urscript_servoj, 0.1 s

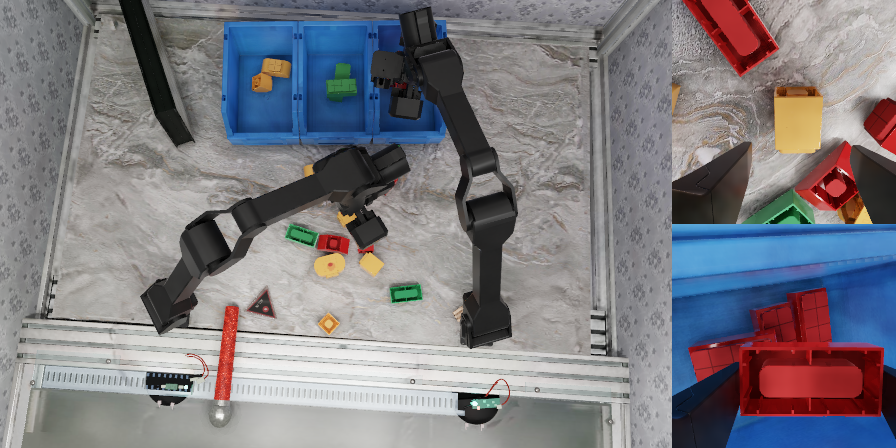R joints 19 126 111 -47 0 -68, 509 -130 109, 44 15 -88, 90 -9 43, 61. L joints -58 121 102 -71 1 -1, 216 -35 77, -1 0 -100, -83 -55 1, 52. Camera -53 -26 1223, 20 1 -98, 6 -100 0
servoj([0.3345, 2.1954, 1.9342, -0.8236, 0.0015, -1.1804]) # right
rq_move(74) # right
servoj([-1.0039, 2.1069, 1.7733, -1.2420, 0.0120, -0.0136]) # left
rq_move(100) # left

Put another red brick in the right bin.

servoj([0.3345, 2.1959, 1.9363, -0.8251, 0.0008, -1.1811]) # right
rq_move(195) # right
servoj([-1.0043, 2.1077, 1.7745, -1.2427, 0.0120, -0.0136]) # left
rq_move(101) # left
